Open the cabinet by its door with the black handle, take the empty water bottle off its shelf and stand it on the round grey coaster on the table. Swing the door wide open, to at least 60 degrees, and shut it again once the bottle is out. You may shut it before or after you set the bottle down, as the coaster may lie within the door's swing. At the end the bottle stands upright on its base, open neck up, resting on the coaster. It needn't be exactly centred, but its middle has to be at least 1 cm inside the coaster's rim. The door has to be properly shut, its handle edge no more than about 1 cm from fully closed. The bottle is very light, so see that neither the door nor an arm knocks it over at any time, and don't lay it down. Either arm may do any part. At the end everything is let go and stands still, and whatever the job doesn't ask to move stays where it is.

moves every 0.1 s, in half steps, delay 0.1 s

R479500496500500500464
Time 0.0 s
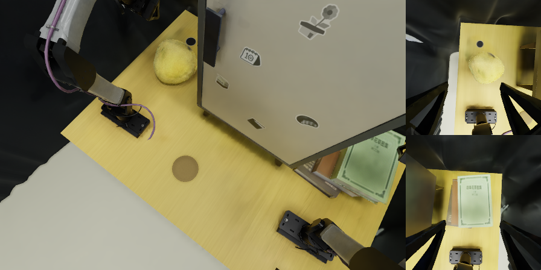C572 R644642276524587542586501449090 L459649397525590536582500443090

R457500492499500498464
R417502480499500498481
R387502470
R366506451501502502500
R359512439501502504500
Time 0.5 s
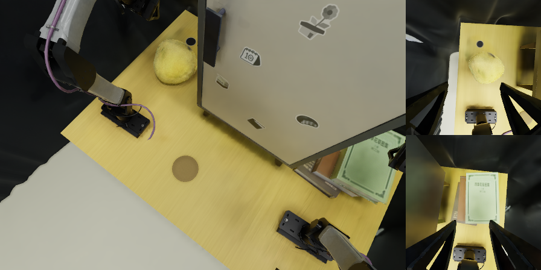C572 R627641275523586546589500455054 L459649397525590536582500443090

R370522430502502509500
R386526428500502510500
R412528433501504512500
R427526440502504513500
R442524453504504512500
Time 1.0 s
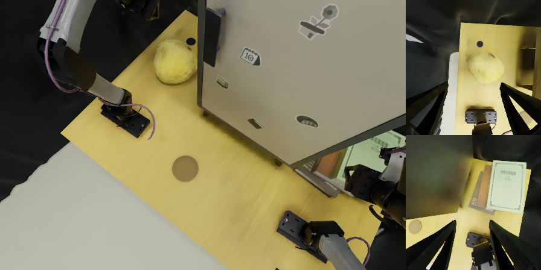C572 R600644264509584554595509470054 L459649397525590536582500443090

R448522461506502511500
R453512470511500512500
R456504478515500514500
R459486488525500516500
R459474496533498518500
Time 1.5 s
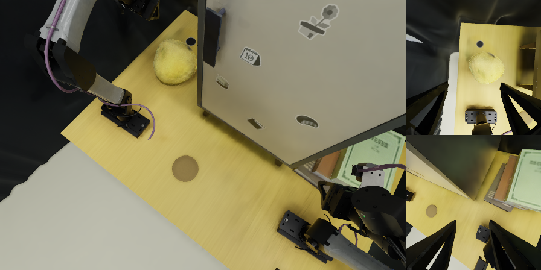C572 R584646258490580559597521488054 L459649397525590536582500443090

R448450507543492518500
R438432517553490517500
R419414539559498508500
R399398556561504501500
R384392575561514494500
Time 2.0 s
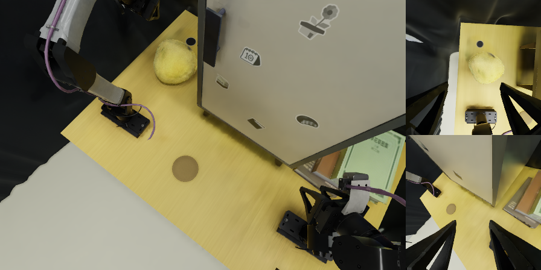C572 R567636259474562574595529509054 L459649397525590536582500443090

R379392581560514490500
R382394589558514487500
R387392593555516486500
R389392596552518483500
R389390596552518483500
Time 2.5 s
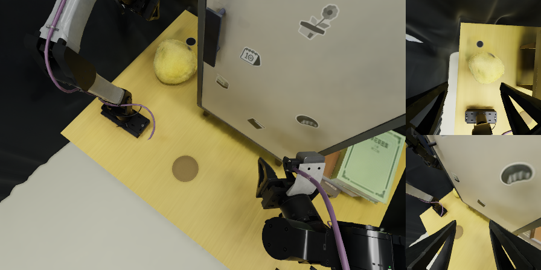C572 R539622275484540590598517510054 L459649397525590536582500443090

R389398596550522480500
R391402595547524480500
R391402595543526480500
R395406594541528482500
R411416582535528484500
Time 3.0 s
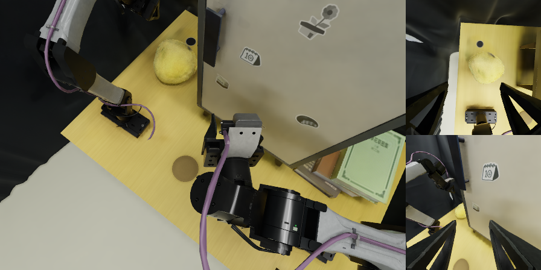C572 R512607294498516599600504502054 L459649397525590536582500443090

R425428569531528484500
R450442547522522489500
R471454534517520492500
R493468518511514494500
R504478509506510498500
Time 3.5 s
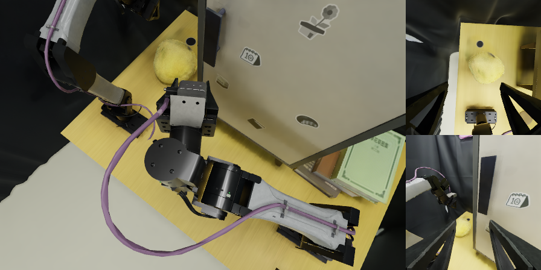C572 R499599304508502600600498492054 L459649397525590536582500443090

R508488504503508498500
R505496504502506499500
R504500505
R502502506
R501504504
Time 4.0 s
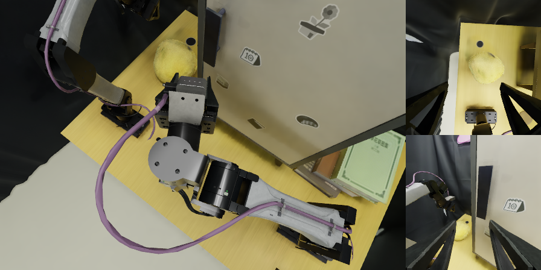C572 R500597305511500599599498489054 L459649397525590536582500443090

R500504503
hold
hold
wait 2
R508500517
R515500534
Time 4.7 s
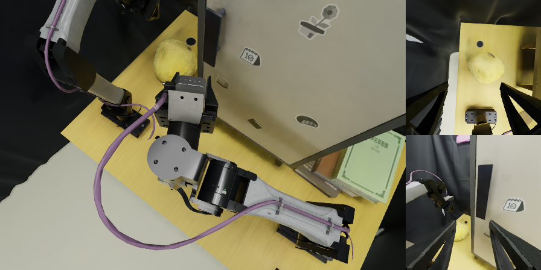C572 R500598305512500599599498488054 L459649397525590536582500443090

R527502555
R529502566
R523504563499494498500
R518502554499492498500
R508500541499490498500
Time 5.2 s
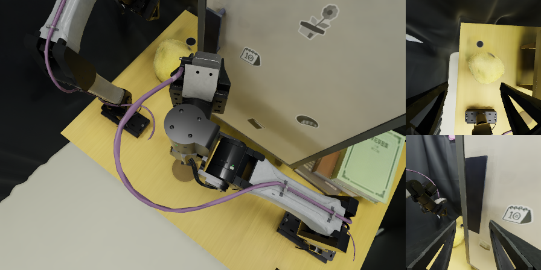C572 R507598318517500599599498483054 L459649397525590536582500443090

R504500532499490498500
R501500524500490500500
R499500518499492498500
R496500511499492498500
R494500505499492498500
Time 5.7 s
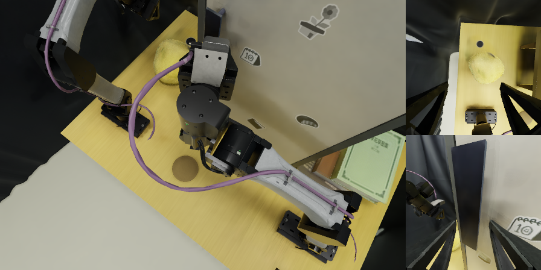C572 R510598323515500599599498485054 L459649397525590536582500443090

R491502502499494498460
R493502500499494498460
R494502499499496498465
R502502499499500498474
R502502499499500498474
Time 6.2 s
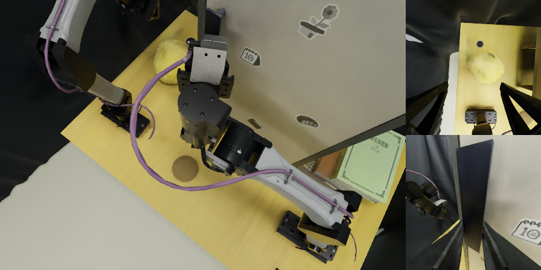C572 R508598324512500599599498488028 L459649397525590536582500443090

R502502499499500498473
R494502485499494498490 L509490486504502499500
R484502472499488498490 L519480468507504500500
R476504451499480498490 L533462440513508498500
R468504434498474497490 L541446414518510494500
R458504401498462497490 L544432389523514488500
R455502381498456497490 L542428376525516484500
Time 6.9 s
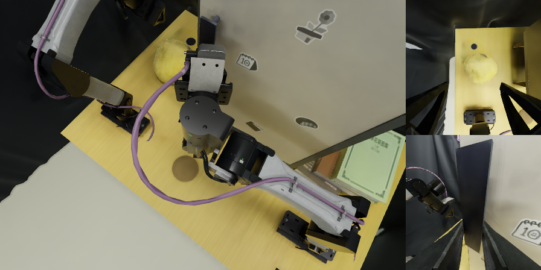C572 R504598317501500600600499499027 L468642385532585541576503435090

R456502355498448497490 L536426375524518479500
R463502345499444496490 L528428381523518478500
R474502336500442497490 L520428397521516474500
R484500332500442497490 L515428411520516470500
R500500334500444497490 L509430423516514468500
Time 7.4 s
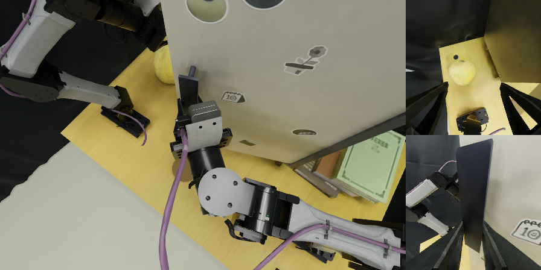C572 R497598287464500593593499536027 L477630357556572541556504417090

R512500336500444497490 L507430430514514465500
R526498332500442497490 L509428433512516463500
R536498332502442499490 L510426437511516462500
R550498337502442499490 L516426435510514460500
R559496343502444499490 L521424434509514458500
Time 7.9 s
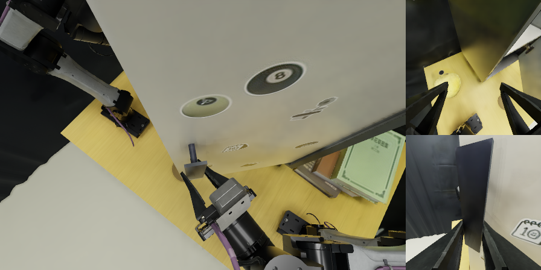C572 R502598256431501572572499569028 L481618337579556526531500405090

R564496362502448499490 L531420419509510456500
R564496379501454502490 L540416407510506453500
R553494410501464502490 L557414397510496453500
R541494432502472503490 L568414401507484452500
R523492460502484503490 L577420422503474458500
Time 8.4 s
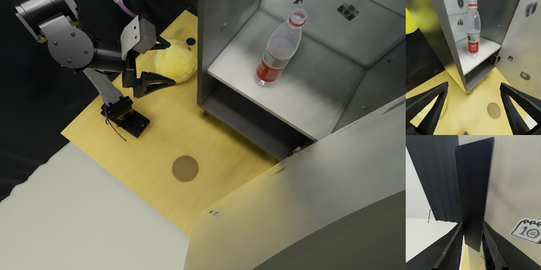C572 R514598235413503549549498587028 L490608313592535517517504401090

R511492474502490503490 L578426441502470463500
R504492485502494503490 L565436463500474470500
R502492486502496503490 L547438482498478474500
R502492486502496503490 L524450502498484481500
R502492486502496503490 L509462508499488486500
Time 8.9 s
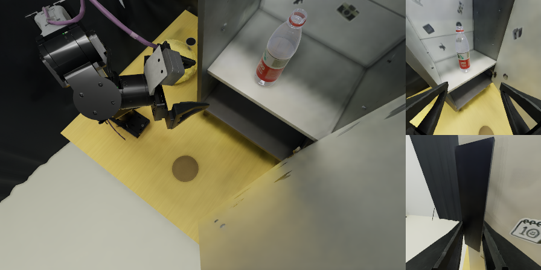C572 R515598234412503547547498588028 L504601301593522528528504404090

R502492489502496503490 L501474512500492490500
R502492489502496503490 L500480513500494493500
R502492489502496503490 L498484511501494494500
R502492489502496503490 L498486511502494496500
R502492489502496503490 L497488510
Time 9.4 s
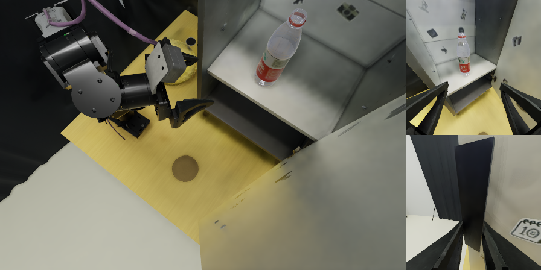C572 R515598234412503547547498588028 L505599302593519531531503405090

R502492489502496503490 L498490507
R502492489502496503490 L498494504
R502492489502496503490
R502492489502496503490
R502492489502496503490
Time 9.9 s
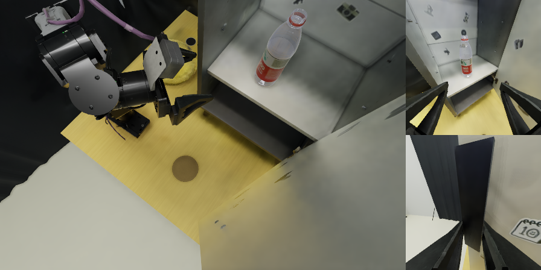C572 R515598234412503547547498588028 L504598303593518532532502405090

R502492489502496503490
R502492489502496503490
R502492489502496503490 L520498507502494499481
R502492489502496503490 L539492516502488499481
R502492489502496503490 L572482529502480493489
R502492489502496503490 L594476532503476490500
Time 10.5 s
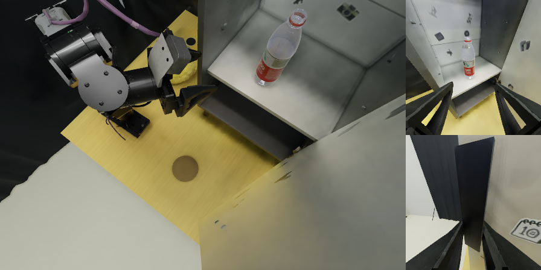C572 R515598234412503547547498588028 L509597307590516540540504408072

R502492489502496503490 L617470542505472486500
R502492489502496503490 L632464543507472482500
R502492489502496503490 L627462542507478480500
R502492489502496503490 L616462538507482480500
R502492489502496503490 L585460526504490479500
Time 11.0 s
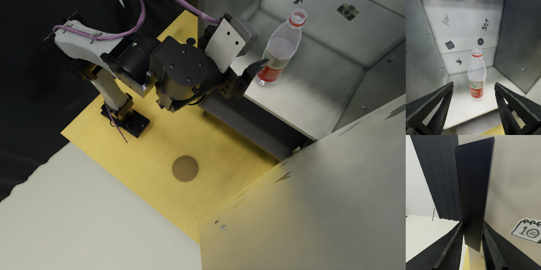C572 R515598234412503547547498588028 L534595320578508562562507422072

R500492490502496503490 L563460517503496480500
R500492490502496503490 L535468504501502484500
R502492489502496503490 L519474496499506488500
R500492490502496503490 L513484490498506491500
R500492490 L512490489498508494500
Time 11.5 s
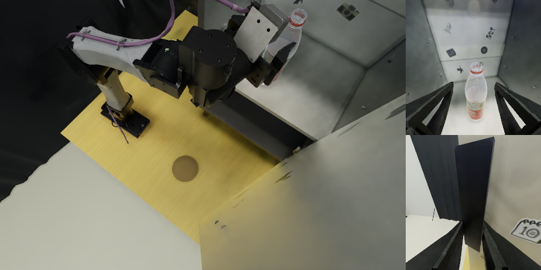C572 R516598234412503547547498588028 L541590324575501566566504425072

R500492490 L512496489499508498500
R500492490 L512498489499508498500
R498492491 L510500490499506498500
R498492491 L508504494
R498492491 L506504495
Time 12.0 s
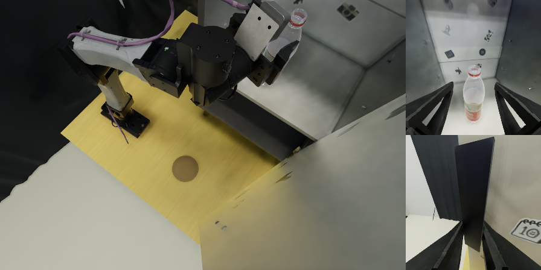C572 R516598234412503547547498588028 L542589323576501564564503424072

R498492491 L503504498
R498492491
R498492491
R498492491
R498492491 L512502513
R498492491 L524502525
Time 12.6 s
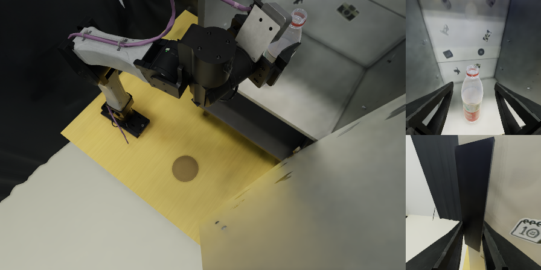C572 R516598234412503547547498588028 L542589323577501564564502423072

R498492491 L536502535
R498492491 L541498534
R498492491 L541492532
R498492491 L541490532
R498492491 L538492527
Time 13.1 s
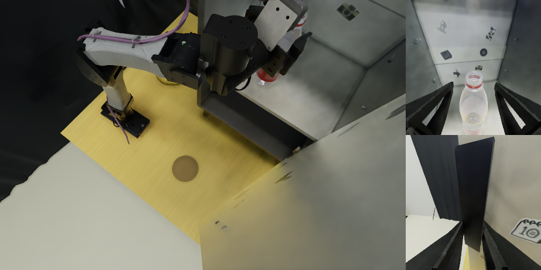C572 R516598234412503547547498588028 L551590331576501565565502424072

R498492491 L535496524
R498492491 L521500512501504502495
R498492491 L511500502502504503495
R498492491 L500498497501504502492
R498492491 L499498498501502502492
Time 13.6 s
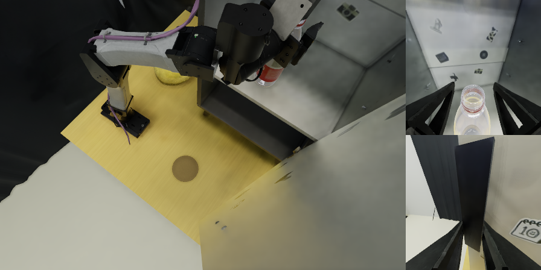C572 R516598234412503547547498588028 L555590334576501564564502424065

R498492491 L499498498501502502492
R498492491 L497498500501500502492
R498492491 L497498500501500502492
R498492491 L497498500501500502492
R498492491 L497498500501500502492
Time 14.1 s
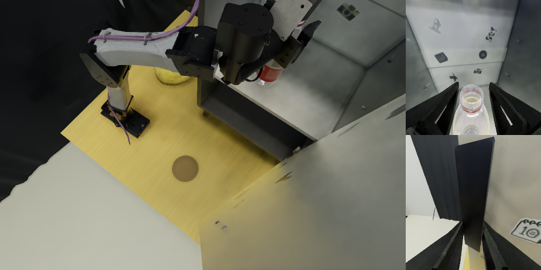C572 R516598234412503547547498588028 L555590334577501564564502423050

R498492491 L497496500500500500492
R498492491 L497496500500500500492
R498492491 L497496500500500500492
R498492491 L498498501500500500492
R498492491 L498498501500500500492
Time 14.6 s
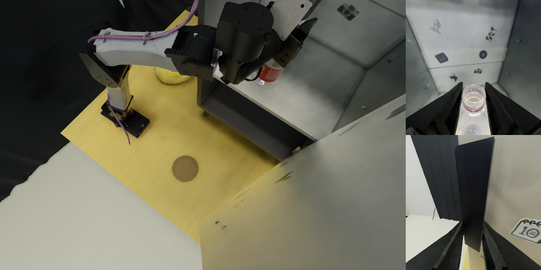C572 R516598234412503547547498588028 L555590334577501564564503423036

R498492491 L498500501500500500492
R498492491 L500500500500500500492
R498492491 L500500500500500500495
R498492491 L500500500500500500495
R498492491 L499490498500500500506
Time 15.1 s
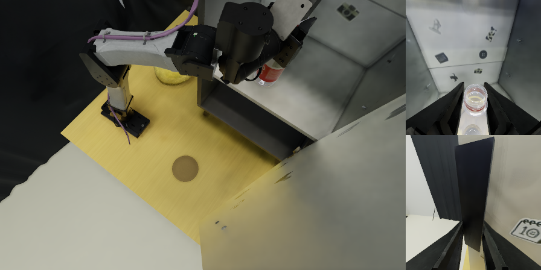C572 R516598234412503547547498588028 L555590334577501564564503423034

R498492491 L498480497
R498492491 L494470492
R498492491 L493474488500502500500
R498492491 L488484471501506504500
R498492491 L482490459502512506500
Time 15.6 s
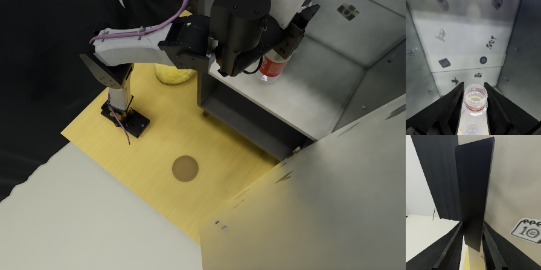C572 R516598234412503547547498588028 L553582334578499563563500422034

R498492491 L469492448502518506500
R498492491 L456490445502520506500
R498492491 L431482439501528502500
R498492491 L412470436499532498500
R498492491 L397476430498540497500
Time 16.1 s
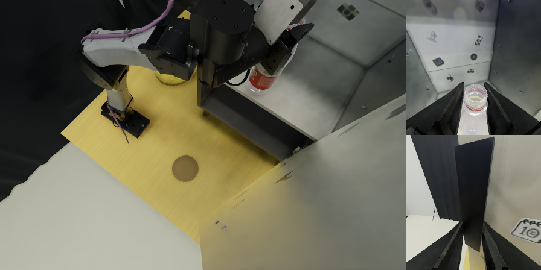C572 R516598234412503547547498588028 L545582320586502551550505414034

R498492491 L394484422496544495500
R498492491 L394520412499548498500
R498492491 L399542403498552497500
R498492491 L404566402496554498500
R498492491 L405574404494554495500
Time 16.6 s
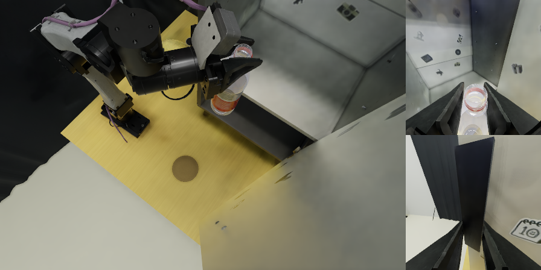C572 R516598234412503547547498588028 L522588302598504520519507402034

R498492491 L407580410491554492500
R498492491 L407582413488554491500
R498492491 L407584417486552491500
R498492491 L406584418486552491500
R498492491 L407586423484552492500
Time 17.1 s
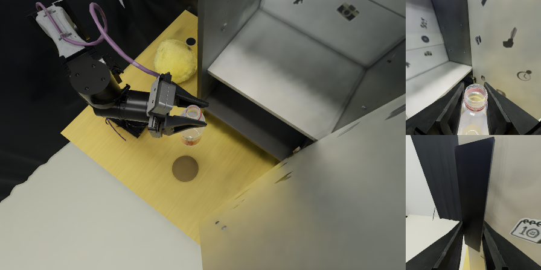C572 R516598234412503547547498588028 L501611283598506482482508402034

R498492491 L406588425485552494500
R498492491 L407588430484552495500
R498492491 L403588431484554495500
R498492491 L410578440482548496500
R498492491 L417566447482544496500
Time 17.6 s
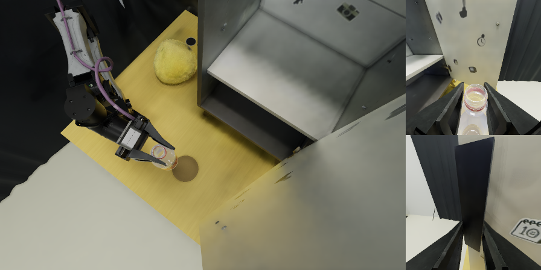C572 R516598234412503547547498588028 L481635269585507449448508415034

R498492491 L438540461482534496500
R498492491 L452522473482526496500
R498492491 L473500488482514496500
R498492491 L484488495483508498500
R498492491 L493484500486504498500
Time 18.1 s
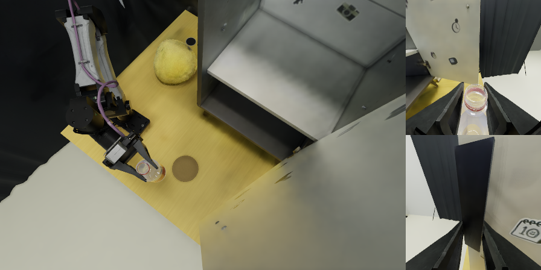C572 R516598234412503547547498588028 L472643263576505436435506424034

R498492491 L494488502489502498500
R498492491 L494490502490502500500
R498492491 L495492504492502499500
R498492491 L497494502493502500500
R498492491
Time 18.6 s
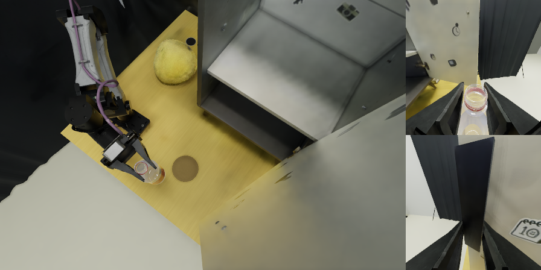C572 R516598234412503547547498588028 L472641263576502435435503424034

R498492491
R498492491
R498492491 L500504500
R498492491
R498492491
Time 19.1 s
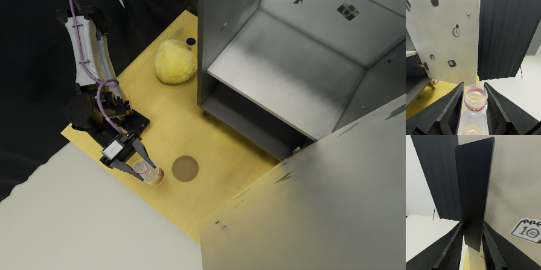C572 R516598233412503547547498588028 L471641263575501434434502425034

R498492491
R498492491
R486492508502504503490
R474492525502512503490
R455492559502526503490
R442486589502538506490
R433486621502548506490
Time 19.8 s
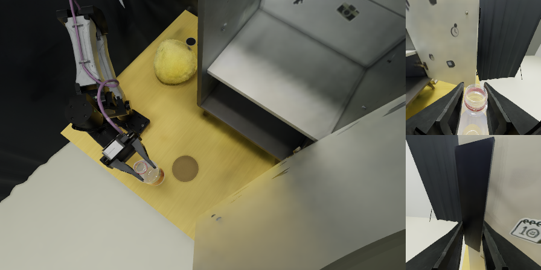C572 R511598240417503556556498583028 L471641263575501434434502425034

R435488637504554505490
R443494648502554503490
R453494653504556502490
R468494657503556500490
R479496661503556500490
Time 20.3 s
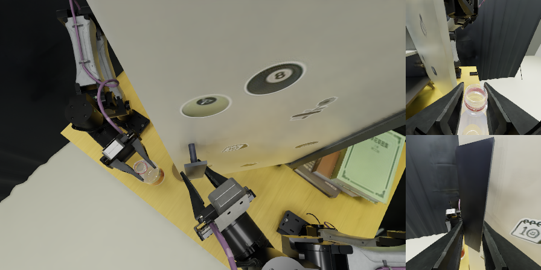C572 R499598269445502584584498555028 L471641263575501434434502425034

R496496658503556500490 L514512505502490499500
R508498654503554500490 L527522510502482499500
R517498635502548499490 L551542522500464500500
R523498620502544499490 L570550533499450498500
R525500596502536499490 L585560546496438498500
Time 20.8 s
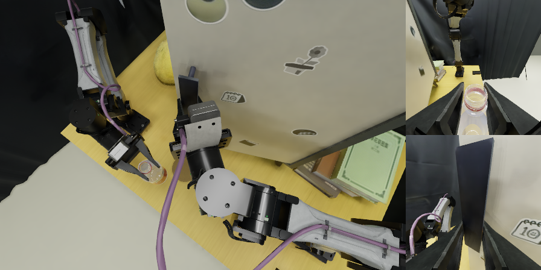C572 R499598299478501598598499522028 L476648265582504443443504418034

R527500582500530497490 L592558559492430496500
R525500569500526497514 L583542563488432494500
R525500564499524498505 L571526564484438492500
R525500556499522498524 L551516554483450490500
R528504554499522498516 L538518547484460492500
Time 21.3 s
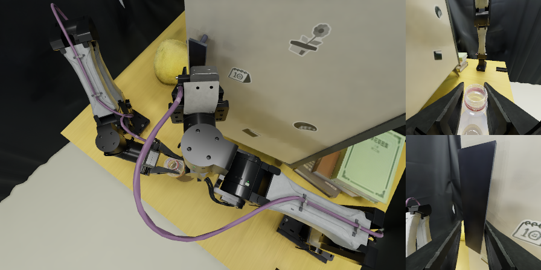C572 R501597311494500600600498506041 L492663273597505477476507403034

R534506552499522498530 L522518533488472494500
R540508553499522498521 L514518522491482494500
R546506548499522498529 L508516517491488494500
R548504544497520500519 L506518511493492498500
R546504538498516501510 L504516509495492496500
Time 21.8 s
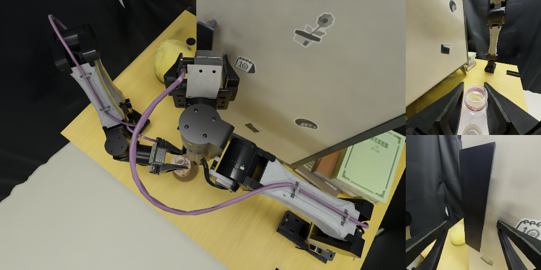C572 R506598318504500600600497496089 L495668276599502486486505401034

R542504533498514501500 L504514509496494498500
R536506531498508501500 L503516508496494498500
R533506530498506501500 L503516508
R530506530 L503514508
R529506528 L503516508
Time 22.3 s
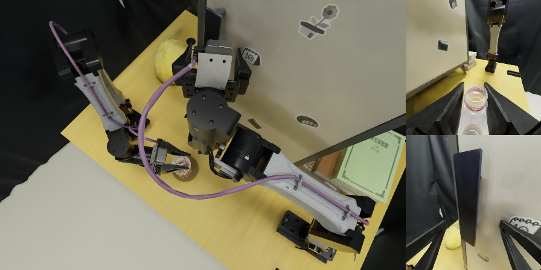C572 R510598321509500600600497492089 L495671276599502487487503401034

R530504530 L503508508
R533504530 L503506508
R533500528 L503504508500496500540
R533500528500506503500 L503504508502496499540
R533500528500506503500 L503506508503496500540
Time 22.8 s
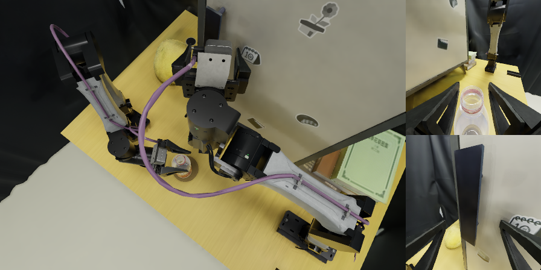C572 R510598322508500600600496492089 L495671277599501487487502401072

R533500528500506503500 L502506506503496500518
R533500528500506503500 L502506503503496500509
R533500528 L502506503
R532500526 L501504502
R533500528
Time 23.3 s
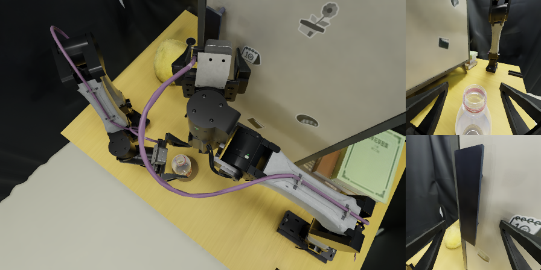C572 R510598322508500600600496492089 L496672277599501488488502401090

R532500519
R532500513500506503500
R530500497500506503500 L500490500
R528498484500506503500 L502480499
R526494461501508504500 L500466497
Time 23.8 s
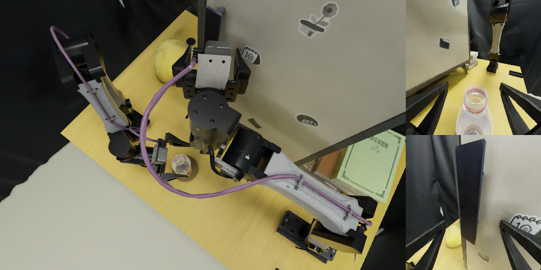C572 R510600321507501600600495494089 L496672278599501489489503401090

R520488440502508506500 L500454497
R516482428503506508500 L501446494
R507476420504504509500 L501446494
R509476436504502512500 L498446494
R512478453503504510500 L496442495
